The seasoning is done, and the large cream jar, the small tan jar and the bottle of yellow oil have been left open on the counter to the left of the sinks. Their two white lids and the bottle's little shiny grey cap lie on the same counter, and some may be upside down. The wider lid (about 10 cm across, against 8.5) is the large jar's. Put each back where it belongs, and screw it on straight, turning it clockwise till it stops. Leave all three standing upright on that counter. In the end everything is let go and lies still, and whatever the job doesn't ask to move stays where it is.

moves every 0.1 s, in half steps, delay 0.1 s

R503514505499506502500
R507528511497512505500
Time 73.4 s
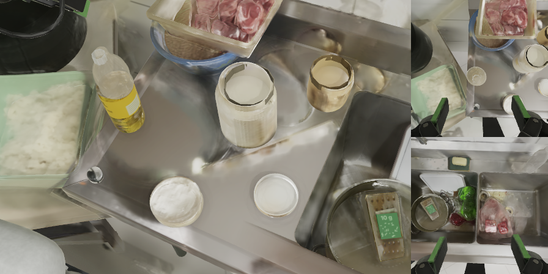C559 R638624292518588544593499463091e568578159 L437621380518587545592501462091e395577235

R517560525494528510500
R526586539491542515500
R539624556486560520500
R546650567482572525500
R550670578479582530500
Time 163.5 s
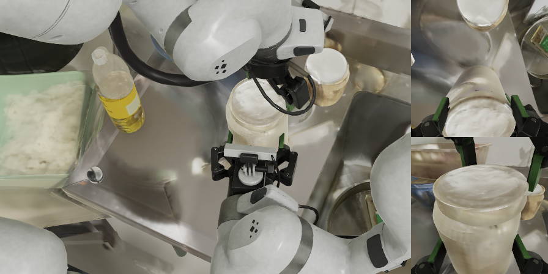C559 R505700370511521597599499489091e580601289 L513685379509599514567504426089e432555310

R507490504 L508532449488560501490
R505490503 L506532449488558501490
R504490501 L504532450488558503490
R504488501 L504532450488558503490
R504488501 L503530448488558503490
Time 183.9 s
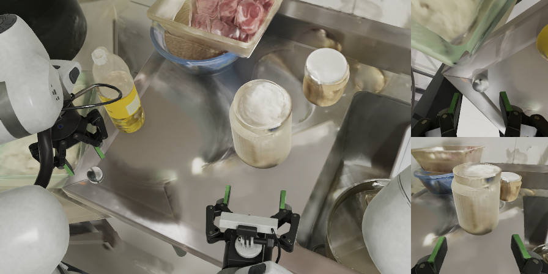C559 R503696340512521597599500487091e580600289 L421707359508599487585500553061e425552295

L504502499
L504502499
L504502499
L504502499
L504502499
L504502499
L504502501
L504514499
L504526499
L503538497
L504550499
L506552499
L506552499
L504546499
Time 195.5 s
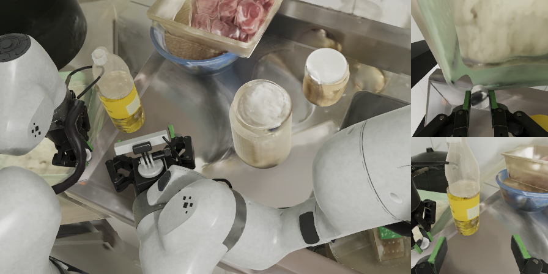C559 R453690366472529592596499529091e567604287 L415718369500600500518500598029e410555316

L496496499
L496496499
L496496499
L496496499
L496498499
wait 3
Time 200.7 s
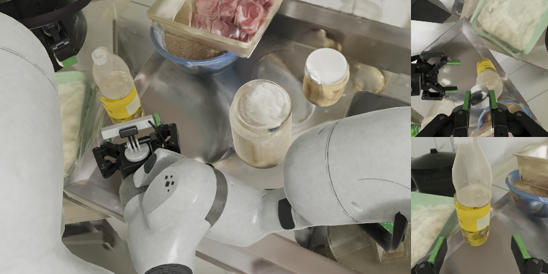C559 R445691373470530590595502531091e558606284 L431647378497600502451496587030e458571258

R484528517499498496500 L520494548494492493490
R487528516 L518494549497492495490
R491530515 L516494548499492494490
R493530512 L511492543499492494490
R494528510499500494500 L510492539499492494490
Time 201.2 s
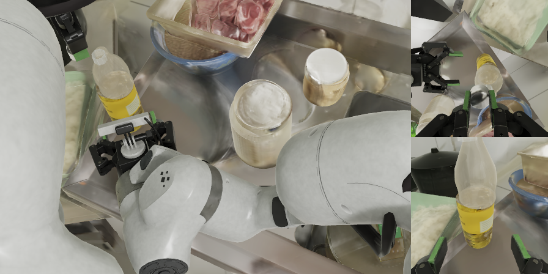C559 R443691374469530590595502532091e555608284 L435647381497600501451498587030e457569262

R494528508499500494500 L510492539499492494490
R496528507499500494500 L511492543499494494490
R496528507499500494500 L511492543499494494490
R498524507e490520502 L508492539499492494490
R497518505e492514500 L503490536498492492490
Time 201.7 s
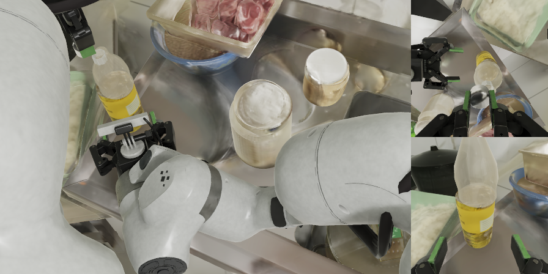C559 R443693375469531590595501532091e555609284 L437648382497600501451498587030e457568263

R497508503 L500490533498492492490
L498490532499492494490
R500496500 L498490532499492494490
R502494500 L499490529499494494490
R504496499 L498492525499496494490
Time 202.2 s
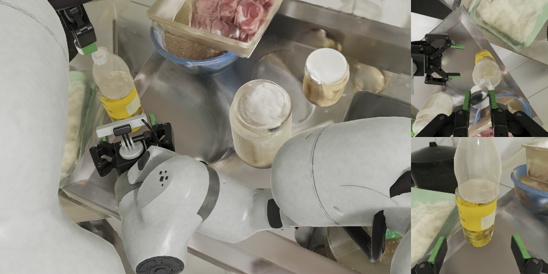C559 R442696376470531590595500532091e554612284 L437647384498600501450498586030e457567265

R504496499 L498498517497496495490
R503496497 L496504507
R501494498 L496504501
R501494498 L495502495
R501494498 L495500495
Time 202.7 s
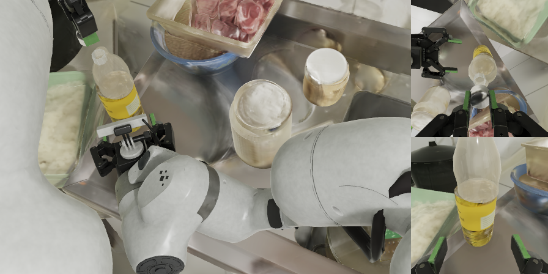C559 R442696376470531590595500532091e554612284 L438647387501600500447501585030e454564269

R501494498 L497498495
R503496497 L500498494
R503498497 L500498494
R503500497 L502498493
R503502495 L500498494
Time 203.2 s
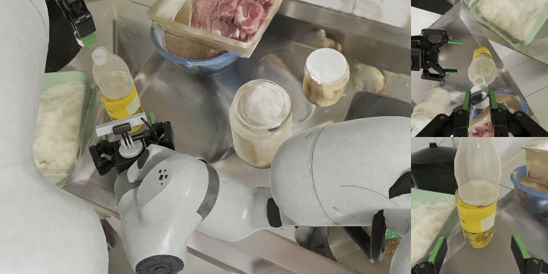C559 R442695376470531590595500532091e554611284 L437647387501600500448501585030e454564269

R503502495 L500498494
R503502495 L499500494
L497500495
L497500495
L495500495
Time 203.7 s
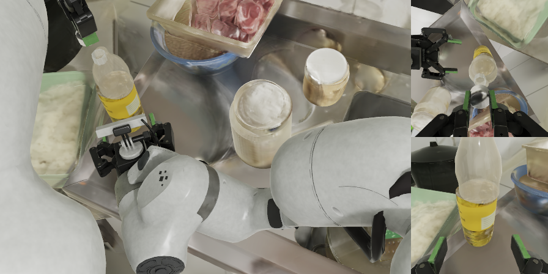C559 R442695375469531590595500532091e554611284 L438646387501600500448500585030e453564269

L497502495
L497502495
L497504495
L499504496
hold
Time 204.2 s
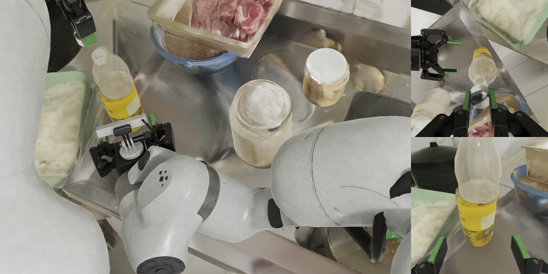C559 R442695375469531590595500532091e554611284 L437646387500600500448500585030e454564268

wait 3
R496502516
R491504529
R485508545
R475512558
R467522564
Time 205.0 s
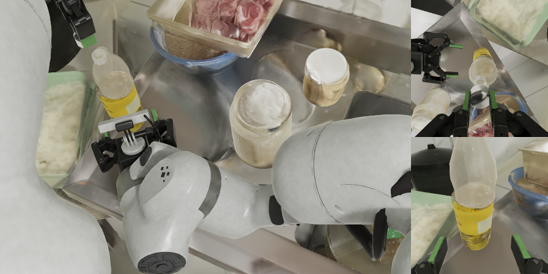C559 R443694378470531590595501531091e554611284 L437647386500600500447500585030e454564268

R464530563
R467532549
R468534545
R471532540
R472528538
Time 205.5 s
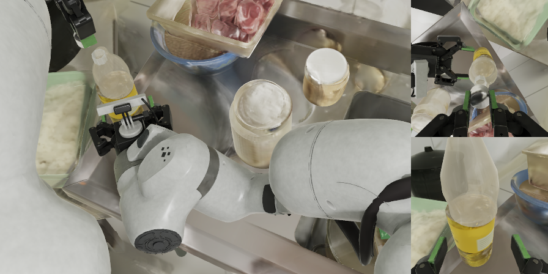C559 R441695386470530590595502531091e552618285 L437647386500600500447500585030e454564268

R476526537
R480526528
R482526527
R484526527500498494500
R483526529500498494500
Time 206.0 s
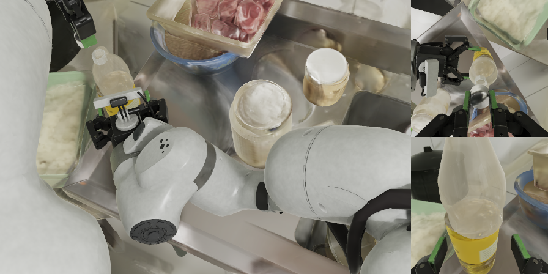C559 R439695390470530590595502531091e550624284 L437647386500600500448500585030e454564268

R484526527
R487526522
R490526517
R493526512499498496487
R493524512499498494487
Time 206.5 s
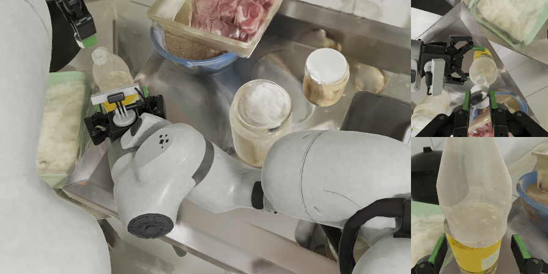C559 R437696392470530590595502531091e548627284 L437647386500600500448500585030e454564268

R498518515499500496473
R501504520501502498485
R504490524502504501473
R505484519502502501486
R506484515502502501469
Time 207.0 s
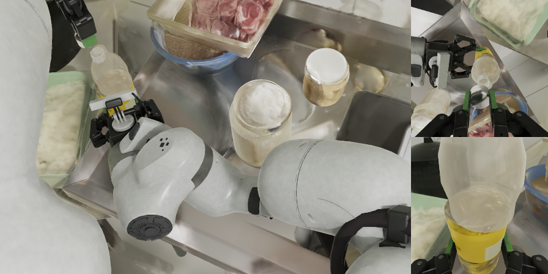C559 R436701392469532590594499533061e546632283 L437647386500600500447500585030e454564268

R504486509502502501474
R501486506502500501474
R499486502502500501474
R498486500
R498486500
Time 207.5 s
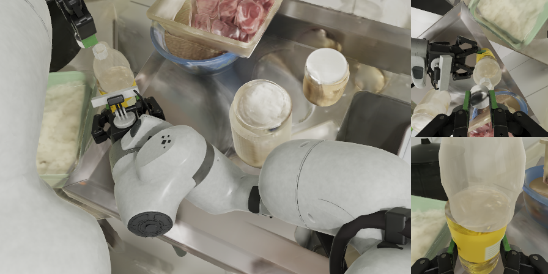C559 R437700393470532590595500532058e546633282 L437647386500600500448500585030e454564268

R500488500
R500490500
R502492501
R502492500
R500492500
R500494498
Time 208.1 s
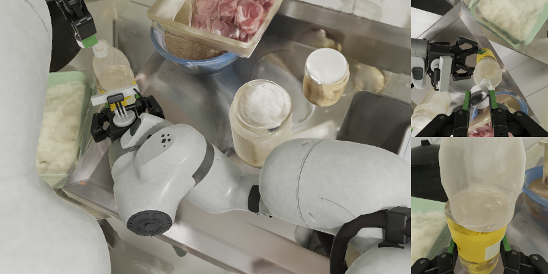C559 R436700394470532590595500532058e546633283 L437647386500600500448500585030e454564268

R500494498
hold
hold
R501502496
R501502496
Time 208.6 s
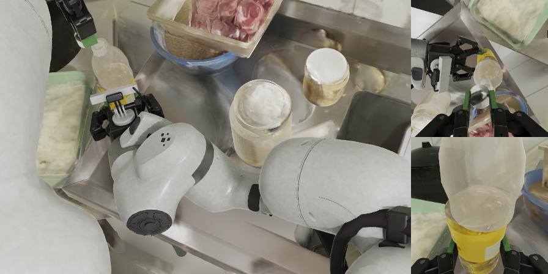C559 R436699394470531590595500532058e546633283 L437647387500600500448500585030e454564268

hold
hold
hold
hold
hold
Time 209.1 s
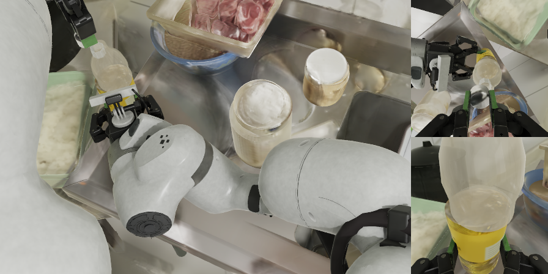C559 R436699393470531590595499532058e546632283 L437647387500600500448500585030e454564268

hold
hold
hold
hold
hold
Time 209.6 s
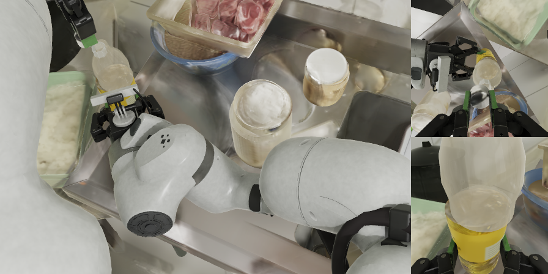C559 R437699393470531590595500532058e547632283 L437647387500600500448500585030e454564268

R500502500 L502498508
R500506500 L505500511500498500490
R500506500 L506500515
R500510500 L506502517500494500490
R499512502 L509502520500494498490
R499512502 L509502518500492498490
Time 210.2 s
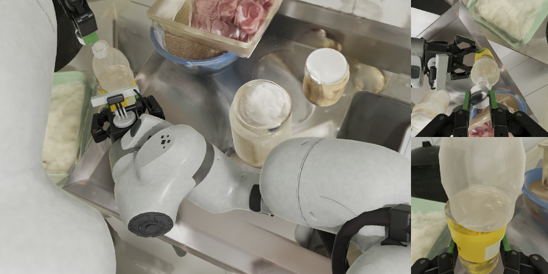C559 R437699393469531590595500532058e547632283 L438646388499600501448499585030e455564269

R498510500 L507502513500492498490
R498510500 L506502509500494500490
R496510501 L504502507
R496510501 L503502505
R496508501 L503502505500494500490
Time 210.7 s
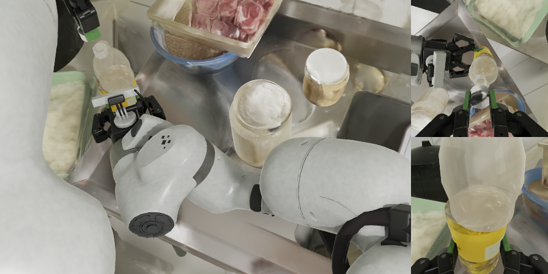C559 R437700393470531590595500532058e547632283 L438646389500600500447500585030e455564271

R496508501 L503502503
R496504501
R497502503
R497500505
R497500505
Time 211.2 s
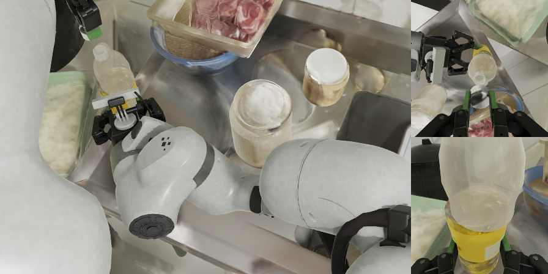C559 R437701393469531590595499532058e547633283 L439646390501600500445500583030e454563271

R499500504
hold
hold
hold
hold
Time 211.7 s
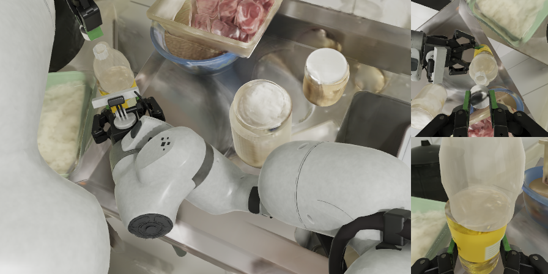C559 R437701394470530590595500532058e546634282 L439647390501600500445500584030e454563272

hold
hold
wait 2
R500504498 L498514500
R500506498 L498526500
R500506500 L498528500
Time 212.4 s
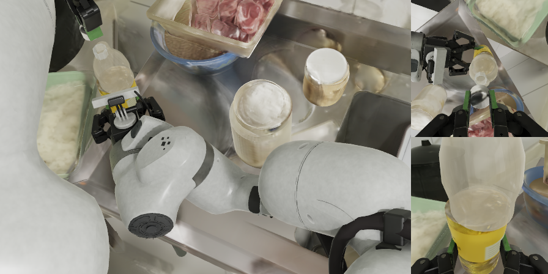C559 R436701393470531590595500532058e546634282 L439647390500600501445499584030e454563272

R500506500 L498534499
R500506500 L499536496
R500506498 L499534496
R500506498 L499530496
R500506498 L499528496
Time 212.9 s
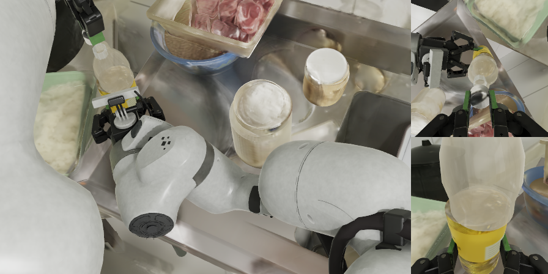C559 R436701394469530590595500532058e546634282 L438650391499600500446499584030e453562273

R500506498 L499530496
R500506498 L501530496
R501506498 L501526496
R501506498 L501520496
R501506498 L501516496
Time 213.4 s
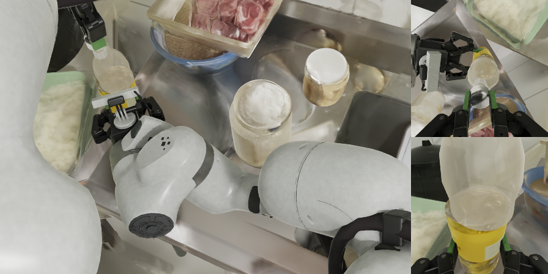C559 R436701394469530590595500532058e546634282 L438653391499600500446499584030e453562273

R501506498 L501514498
R501506498 L501512498
R501506498 L504508499
R501506498
R501506498
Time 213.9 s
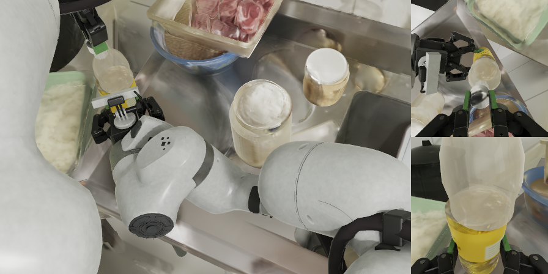C559 R436701394469530590595500532058e546634282 L439655390500600500445500584030e453562274

R501506498
R501506498
R501506498
R501506498 L498498500
R501506498 L496498501
R501506498 L496498499
R501506498 L496498499
R502506500 L498498499
R502506500
R502506500
R502506500
R502506500
R502506500
R502506500
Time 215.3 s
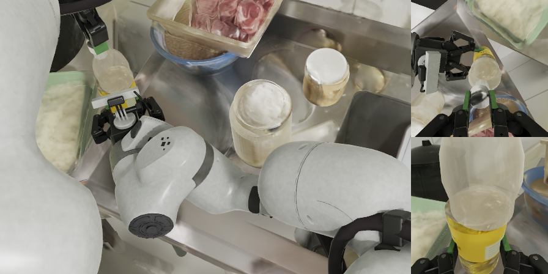C559 R436701394469530590595500532058e546634282 L439656390500600500445500584030e453562274

R502506500
R502506500
R502506500
R502506500 L496496501
R502506500 L495500503
R502506500 L497502503
R502506500 L499506502
R502506500 L500510502
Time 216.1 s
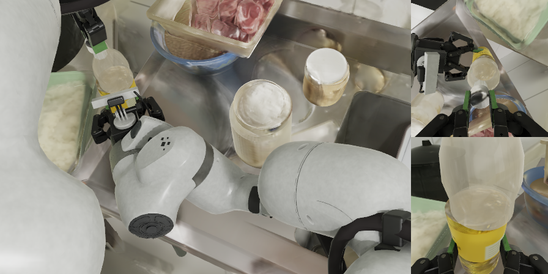C559 R436701394469530590595500532058e546634282 L438655391500600501445499584030e453562274

R502506500 L500514502
R502506500 L500518502
R502506500 L501522504
R502506500 L501524504
R502504500 L500524502
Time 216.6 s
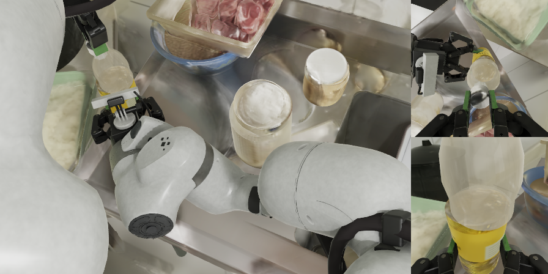C559 R436701393469530590595500532058e546634282 L438657391499600501445499584030e454562274

R502504500 L500526500
R502504500 L500526498
R502504500 L500528498
R502506500 L500528498
R502506500 L500528500
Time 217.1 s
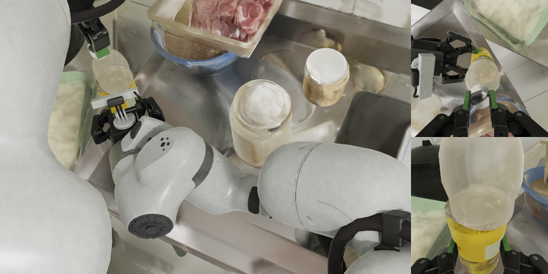C559 R436701393469530590595500532058e546634282 L438659391499600502445498583030e454563274

R502504500 L500530500
R502506500 L500530500
R504506501 L500530500
R504504501 L500528500495500497490
R504504501 L500528500495500497490
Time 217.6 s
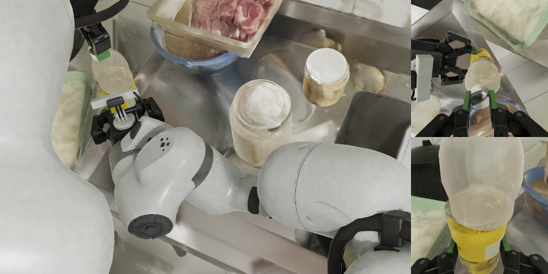C559 R436701393469530590595500532058e546634282 L438661391498600502445497584030e455563274

R502504501 L500528500495500497490
R502504501 L500528500495500497490
R502504501 L500500500500500500490
R502504501
R502504501
R504504501
R504504501
R504504501 Le500500500
R504504501 Le500500500
R504504501
R504504501
R504504501
R504504501
R504504501
R504504501 L500500500498504499490
R504504501 L500502500498508499490
R504504501 L500504500495516497490
R504504501 L500508500493522496490
R504504501 L500510500493532496490
R504504501 L500512500493538496490
R504504501 L500514500495550497490
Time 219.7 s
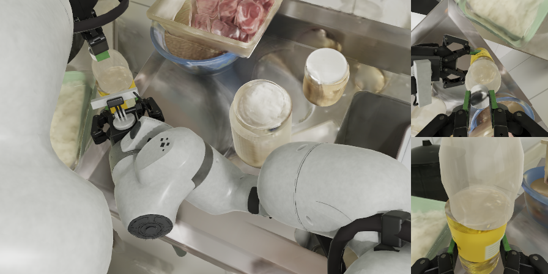C559 R436701393469530590595500532058e546634282 L438661391499600502455498590030e454562275

R504504501 L500516500495558497490
R504504501 L500518500496570499490
R504504501 L500518500496578499490
R504504501 L500520500496586499490
R504504501 L500520500496590499490
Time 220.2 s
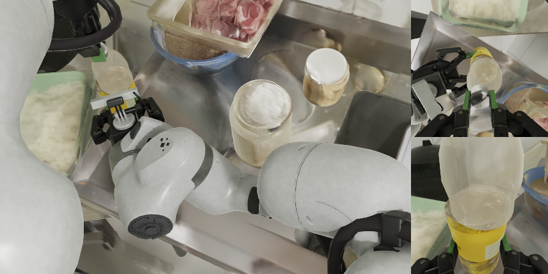C559 R436701393469530590595500532058e546634282 L438661391499600501496499600030e449560275

R504504501 L500522502496592499490
R504504501 L500524502496592499490
R504504501 L500524502496590499490
R504504501 L500524502496588499490
R504504501 L500526502496574499490
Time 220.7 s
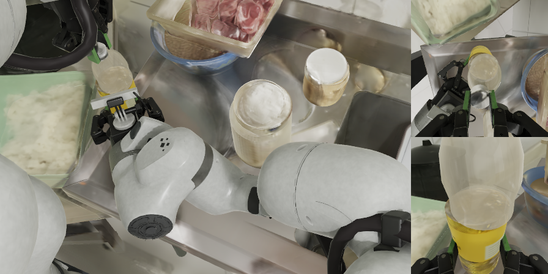C559 R436701393469530590595500532058e546634282 L438661390499600501552499585030e443557276

R504504501 L500528502496562499490
R504504501 L501526504496552499490
R504504501 L501528504498546499490
R504504501 L501528504498544499490
R504504501 L501530504498544499490
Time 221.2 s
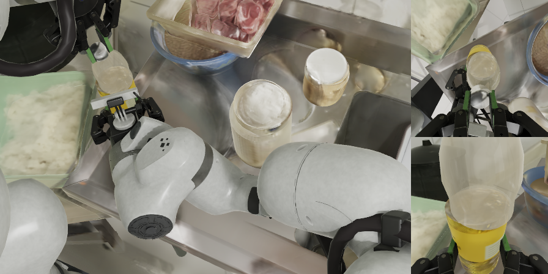C559 R436701393469530590595500532058e546634282 L437661390500600501579500561030e439556276

R504504501 L500500500500500500490
R504504501 L500500500500500500490
R504504501
R504504501
R504504501
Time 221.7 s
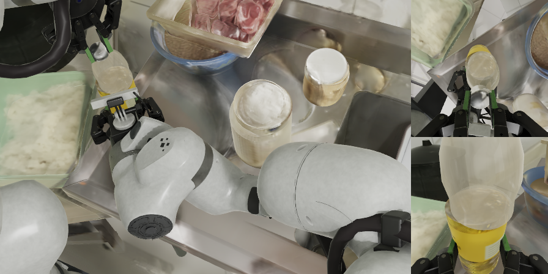C559 R436701393469530590595500532058e546634282 L437661390500600501583499555030e438556276

R504502501 L500500500500500500529
L500500500500500500529
R504500501498500500533 L500500500500500500529
R504500501498500500533 L500500500499500502521
R504500501498500500533 L500498500499500502507
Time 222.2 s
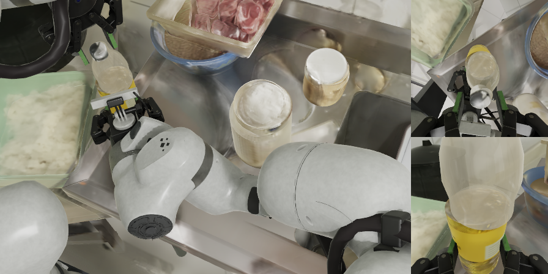C559 R436701393469530590595500532063e546634282 L437661390501600502583499555055e438556276

R502496501498500500524 L502496500
R503484503500500500511 L504480501500498500514
R501476504 L504462501500498500513
R503474489 L500434498500498500532
R508476473 L497410497500498500519
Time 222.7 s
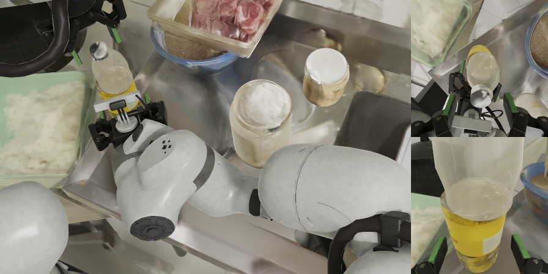C559 R437703393470531590595499532091e546635282 L437660390500600502583499555072e438556275

R514480455 L486396487500498502518
R521480443 L476392477500500502505
R522478447 L477410473
R526474440 L471418468
R531468433 L471424466
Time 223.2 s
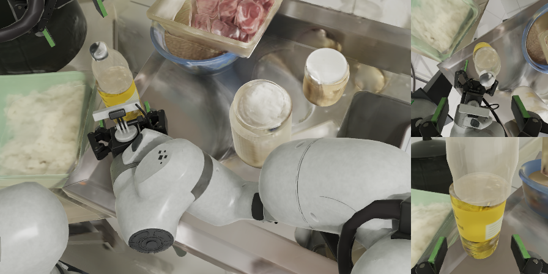C559 R437703387470532590595500531091e548628283 L434646388501600501582499557091e439557270

R536462421e525384494 L474438471
R537456417e526382487 L482450478
R538454422 L490462484
R536460446 L495474489
R536466456 L500480494
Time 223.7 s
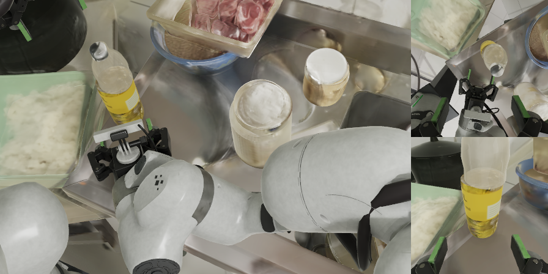C559 R440699374469532590595500533091e551614283 L429636384500600502582499557091e440560263

R534470465 L501484496
R531474466 L503484497
R525474469 L503484497
R522472472 L503484497
R519474479 L501486498
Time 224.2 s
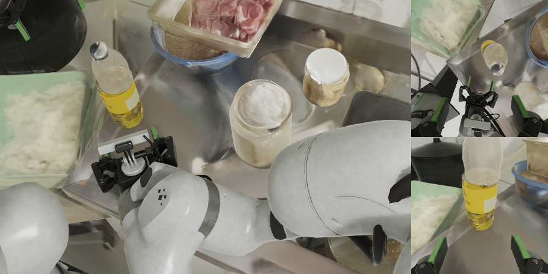C559 R443697368469532590594499533091e553607282 L429635383500600501582499557091e440560263

R520474481 L500490498
R520474481 L498496499
R519474479 L496500499
R518474481 L496502499
R517476485 L496502501
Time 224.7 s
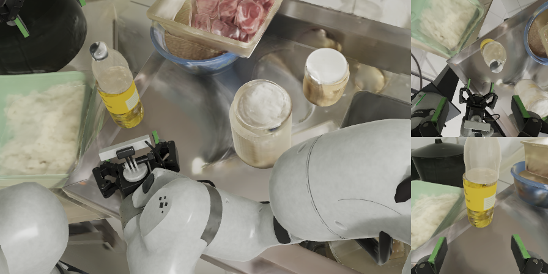C559 R444696365468531590594499534091e554604281 L429634383500600501583499555091e440560263

R514478490 L496502501
R515480492
R513480495
R513480495
R511482493
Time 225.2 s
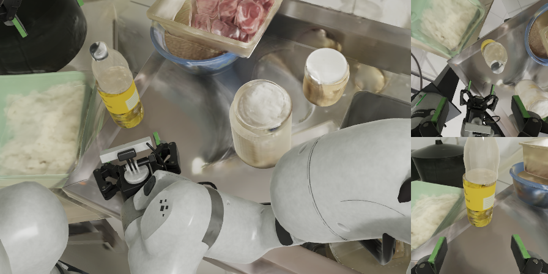C559 R445695365469531590594499533091e554602281 L429634383500600501583499555091e440560263

R507486494
R503494495
hold
hold
R499504502
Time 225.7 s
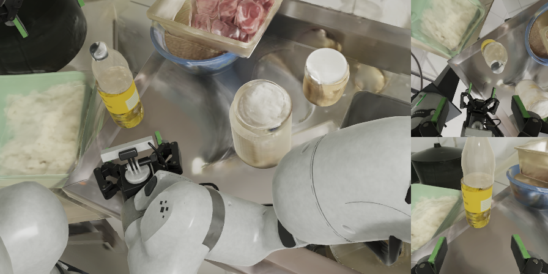C559 R447693364469531590595499532091e555600280 L429634383500600501583499555091e441560263

R499504502
R497504503
R497504503
R496504501
R497504503
R497504503
R497504503
R497504503
R497504503
R497504503
R497502503
R497502503
R497500503
R497500503
hold
